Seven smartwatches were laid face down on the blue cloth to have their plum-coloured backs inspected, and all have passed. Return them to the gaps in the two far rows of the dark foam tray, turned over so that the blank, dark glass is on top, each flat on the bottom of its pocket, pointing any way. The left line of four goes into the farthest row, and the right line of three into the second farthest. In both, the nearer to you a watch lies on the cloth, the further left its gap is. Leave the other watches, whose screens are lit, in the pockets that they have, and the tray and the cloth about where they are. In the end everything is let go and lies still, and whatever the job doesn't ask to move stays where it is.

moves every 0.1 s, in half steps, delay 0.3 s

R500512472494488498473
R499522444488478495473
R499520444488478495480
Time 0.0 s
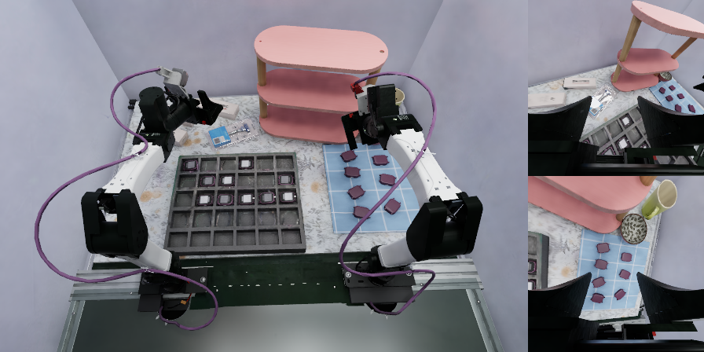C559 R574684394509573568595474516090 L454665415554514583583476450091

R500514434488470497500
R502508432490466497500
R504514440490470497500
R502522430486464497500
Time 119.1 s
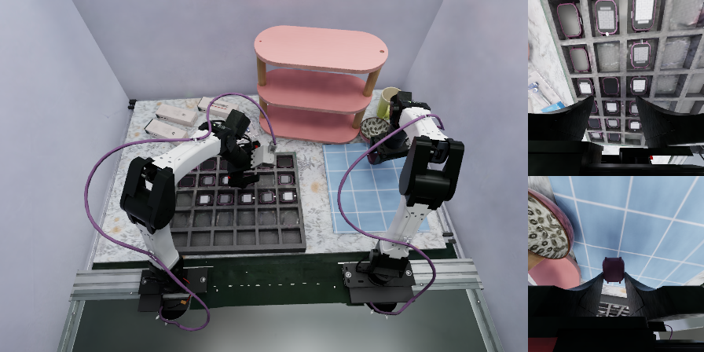C559 R587716393508599512517511402040 L478712377545589506496509400085

R397420474527468552490 L516414495547514455500
R396422472525466550490 L516414497547514455500
R413434479522472541490 L514428505540510462500
R409434480524472542490 L514432503538510464500
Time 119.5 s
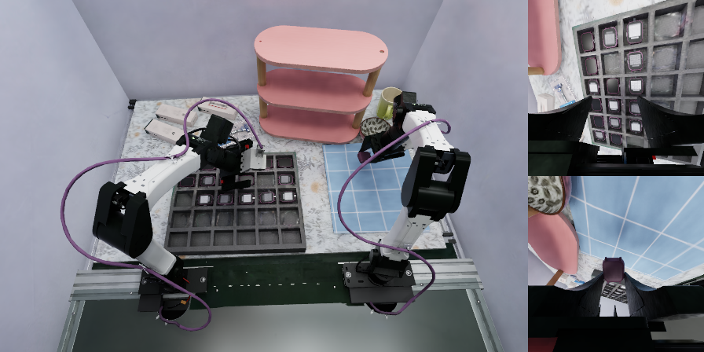C559 R576708389485597520526524406040 L478703373562577517494526403090

R407434478524472542490 L516434501540510464500
R419438479522476537490 L512442501536510470500
R413432483526472540490 L512434497538510468500
R411428485527472542490 L514428499542512465500
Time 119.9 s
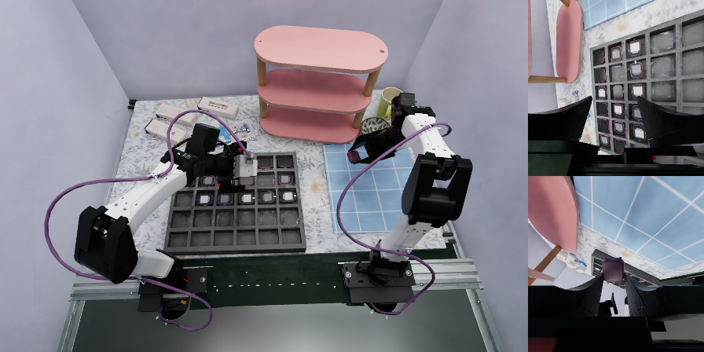C559 R565702385466591523531534411040 L480696370574563523495540409090

R421436487526474538490 L512440501538510470500
R415432485526472540490 L512440497538510468500
R411428487527472544490 L516434499542510467500
R423434487526474540490 L514444501538508470500
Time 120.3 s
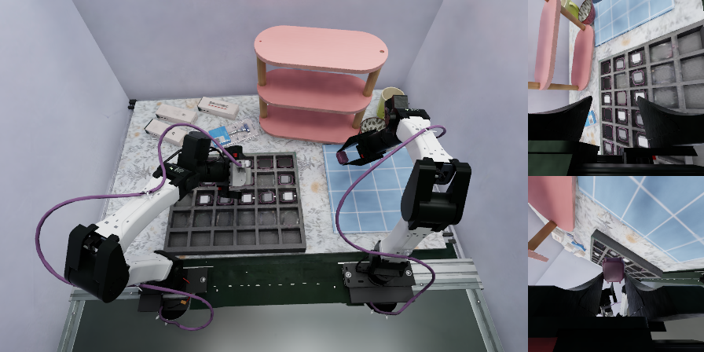C559 R554697382451584522535542416040 L481692366583550526496552415090

R417432483527472542490 L514438499540510468500
R413428483529470546490 L518428499542510465500
R427434485528476540490 L516436501536508470500
R419430483527472544490 L518430501538510466500
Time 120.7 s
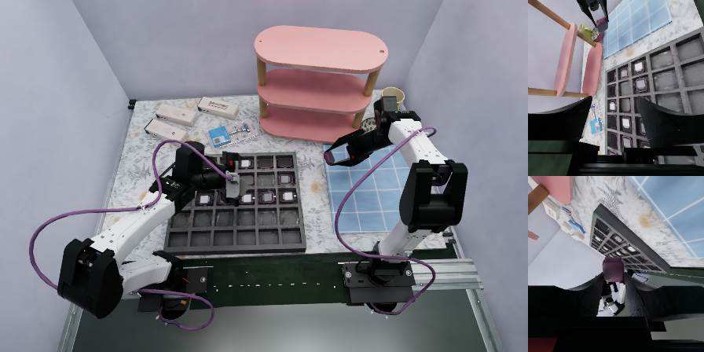C559 R544694380438576520537551422040 L483688364589536527497563423090

R417426483527470548490 L524422501542512465500
R409424478529466554490 L528424502546512463500
R403424474527462558490 L530426502546514461500
R409426474524460560490 L532430508546512463500
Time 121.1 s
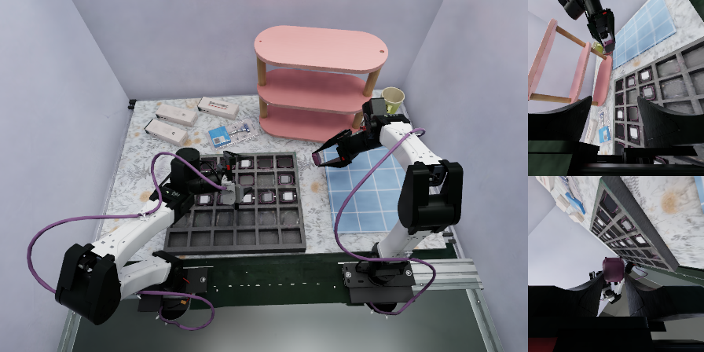C559 R533691378427566516539560430040 L486684363594521525501574432090

R415428477524460560490 L536434508544514465500
R425436479522460559490 L534438506542512467500
R431446478521458557490 L530442508542510469500
R437450474519458555490 L535450512532506476500
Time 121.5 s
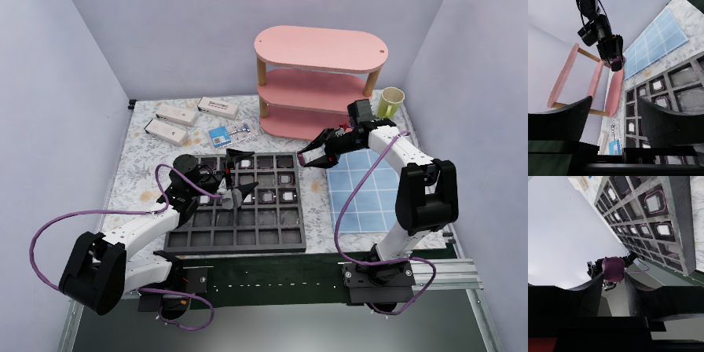C559 R520685375414550509536573442040 L490680363598504521508583445090

R445450475519460551490 L541456519525502482500
R461452476515468543490 L535456516517498485500
R481454481514476533490 L532454526515494487500
R497458486511484525490 L528452532515492487500
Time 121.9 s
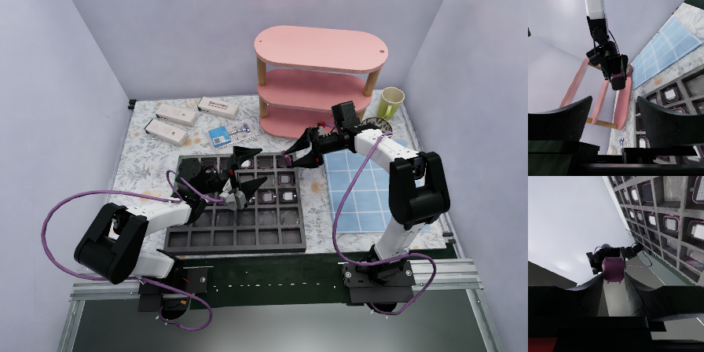C559 R509683373405532497529583452040 L496679365599493513512588454090

R503464486509488519490 L526458536513490489500
R503470486505488516490 L518462533511490489500
R505474484505488514490 L512466531511488489500
R505474484503490514490 L510466529511488489500
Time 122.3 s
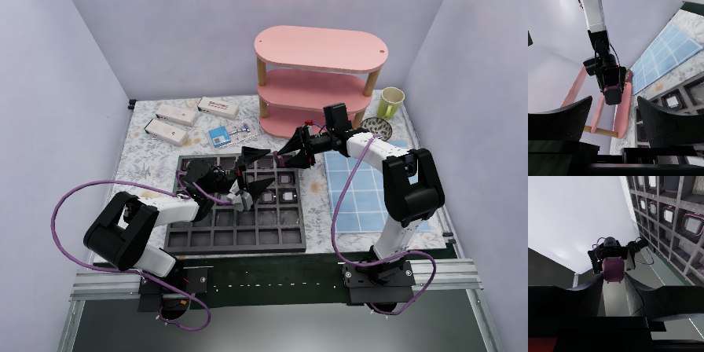C559 R505680371403522491524587458040 L501679365599491509512589456090

R505478486503490512490 L512468529511488489500
R505482488504492508490 L512470529511490491500
R502484492504494506490 L512470529511490491500
R502488496 L510466527513490489500
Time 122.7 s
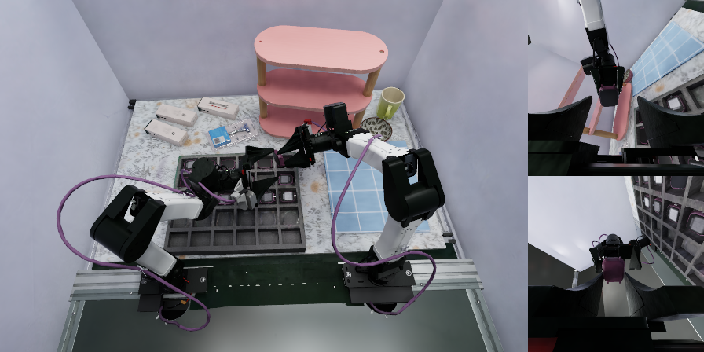C559 R505679371402519489522588459040 L503680366599491509512589456090

R502490500 L509462525513490489500
R500494502 L505460524513490489500
R500494504 L503456524513490489500
R500496504 L503456522513490489500
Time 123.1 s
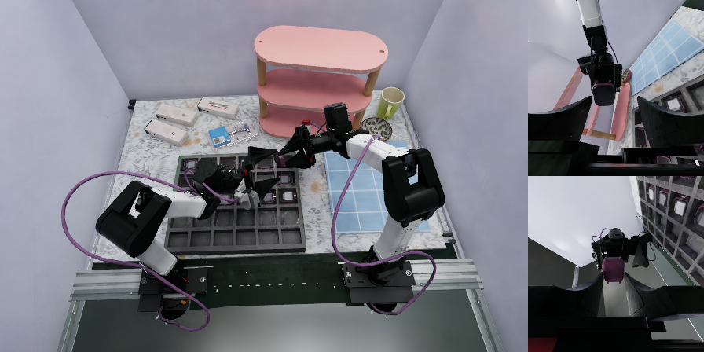C559 R505678369402516485520589459040 L505682367599492509512589455090

R500496504 L501458524511490491500
R500496504 L501464520508490493500
R500496504 L499478512506492494500
R500496504 L500490506
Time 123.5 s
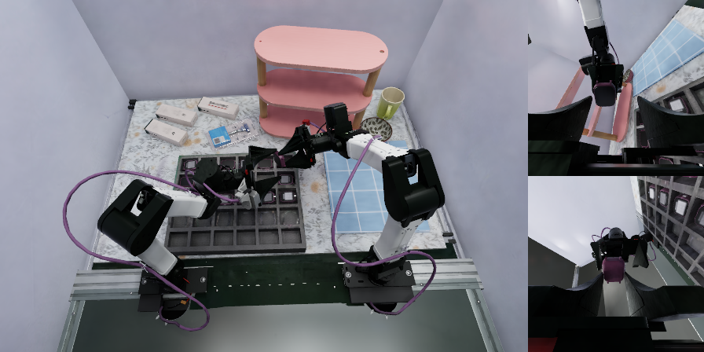C559 R505678369402516485520589459040 L505681367599490510514589457090

R500496502 L500496500
hold
hold
hold
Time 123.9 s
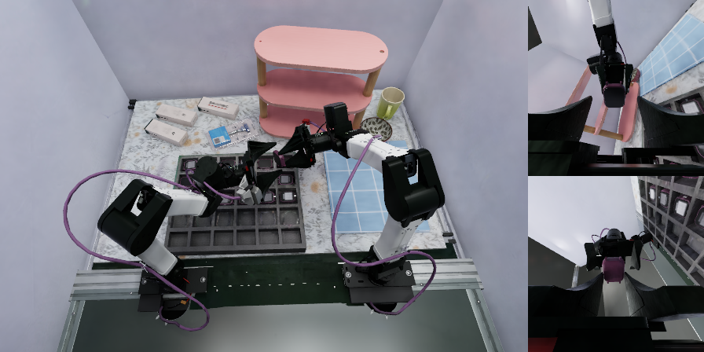C559 R505677369402515485520589460040 L505677370598486514518590461090

hold
hold
hold
hold
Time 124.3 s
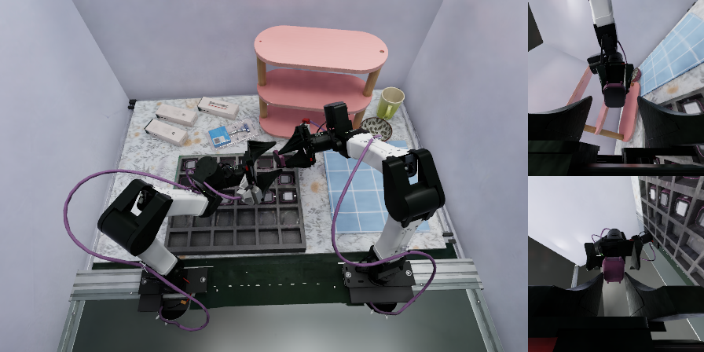C559 R505677369402515485520590461040 L505677370598486514519590461090

hold
hold
hold
hold
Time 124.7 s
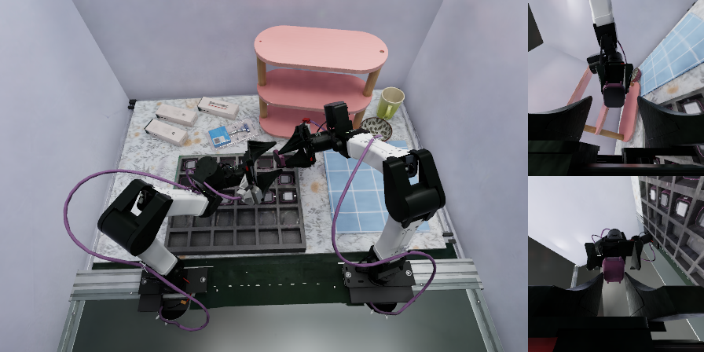C559 R505677369402516486520590461040 L506677370598486514519590461090

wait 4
L496502498
L492502500
L492502500
L492502500
L492500502
L492500502
L494500500
L496500500
L496500502
L496500502
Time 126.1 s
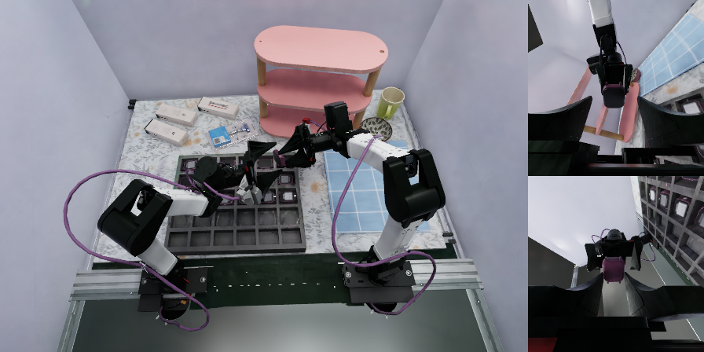C559 R505677369402516486520590461040 L506677369598486513518590461090

L498502502
hold
hold
hold
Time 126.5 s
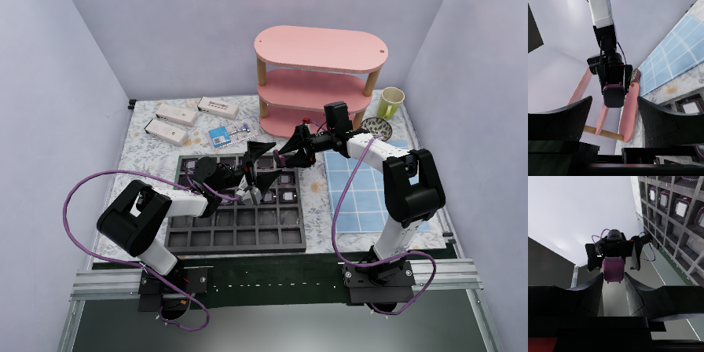C559 R505677369402516486520590461040 L505677369598486513518591462090

L500502502500500500460
L500502502500500500460
L500502502500500500460
L500502500500500500476
L500502500500500500480
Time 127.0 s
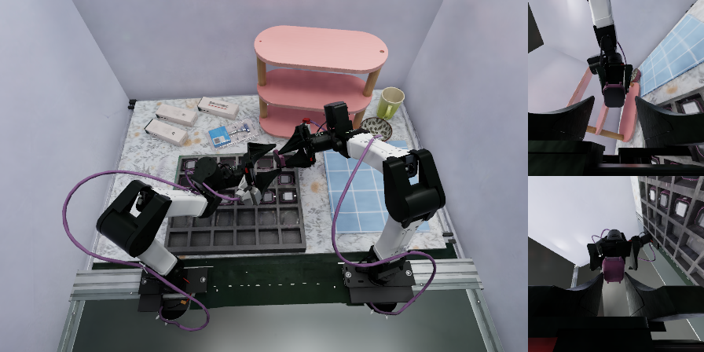C559 R505677369402516486520590461040 L505677369598486513518591462067

L500502500500500500489
L500502500500500500489
L500502500500500500489
R500500500498500500525
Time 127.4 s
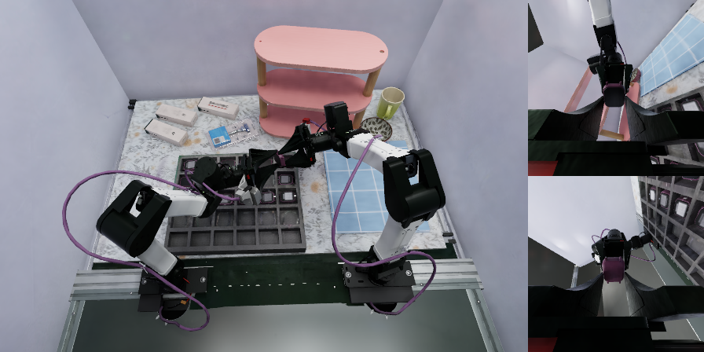C559 R505677369402516486520590461040 L505677369598486513518590462040

R500500500500500500525
R500500500498500500521
hold
hold
hold
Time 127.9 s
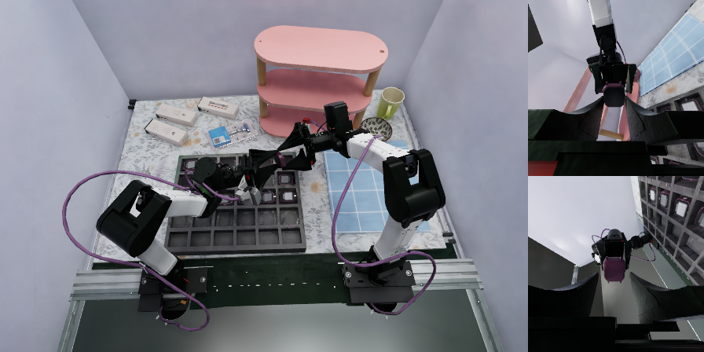C559 R505677369402516486520590461062 L505677369598486514518590461040

hold
R518502507502502498500 L484500495494498504490
R535502516504504496500 L467502488485494509490
R551502521513508489500 L459508487475490518490
R555500521521512481500 L459506487466488524490
R555508513526512476500 L470518494460486530490
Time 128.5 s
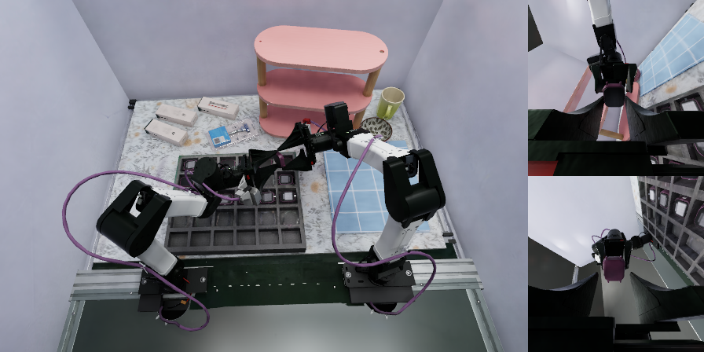C559 R506677370402516487521589460063 L504678369598487514518590460040

R554520505526512470500 L476544503452484535490
R558518502528512466500 L479552515450482539490
R560510500532512464500 L481548521450480539490
R564508500534510462500 L483544521454480539490
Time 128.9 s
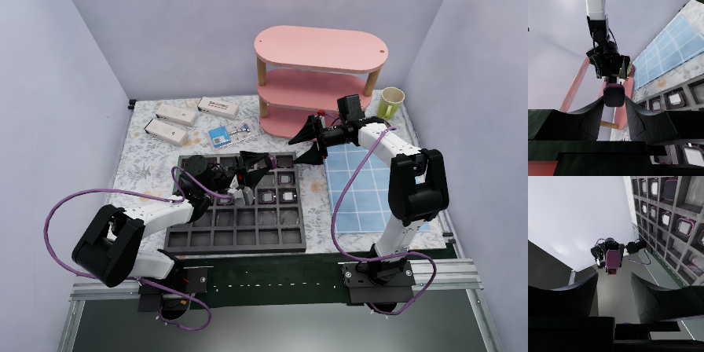C559 R515677374403524495524591465063 L498676366598497519512586451040

R566508498533508460500 L483542519456480539490
R568512498531506460500 L485544517458482539490
R570514496529506458500 L489546517457482541490
R575516493529504458500 L493554520455482541490
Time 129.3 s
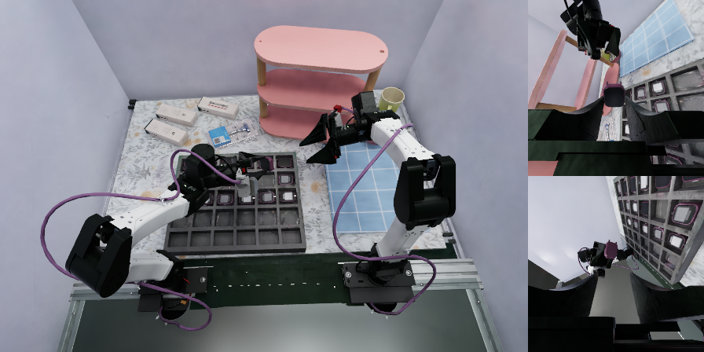C559 R524678375408538506535590474063 L496683369595518526504574433040

R577514491529502456500 L495558518455484543490
R581514489527500456500 L499558512457486541490
R585514487525498453500 L501554510459486542490
R589516483523496453500 L502554508459486542490
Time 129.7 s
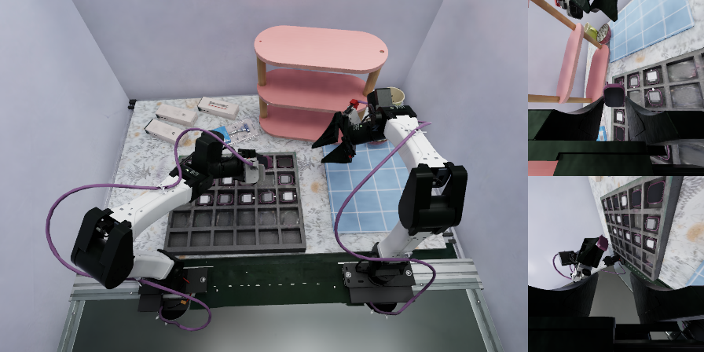C559 R534679375416552516550585482063 L494689374587539530500560420040

R591518482523496451500 L504552508459486542490
R596518476521494455500 L504550506459486542490
R598516472517492457500 L502550502459486540490
R575514479512492467500 L500534494468488530490
